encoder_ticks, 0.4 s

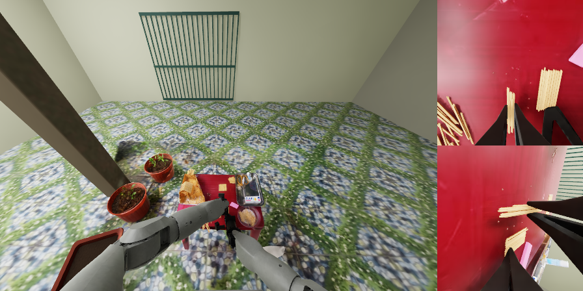R joints -10 -12 53 57 51 -28 -7, 536 -6 11, 83 12 -54, 54 9 84, 0. L joints 40 20 -85 -59 104 27 -45, 551 49 29, 21 2 -98, -4 -100 -3, 8. Torso joints -311. Base. Camera 155 60 979, 77 0 -64, -1 -100 0
1933,1913,2655,2697,2631,1735,1966,0,2506,2273,1082,1373,3236,2356,1537,8,-311,0,0,2048

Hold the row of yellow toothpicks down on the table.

1934,1914,2654,2695,2628,1736,1970,0,2512,2251,1079,1396,3220,2347,1553,4,-311,0,0,2048
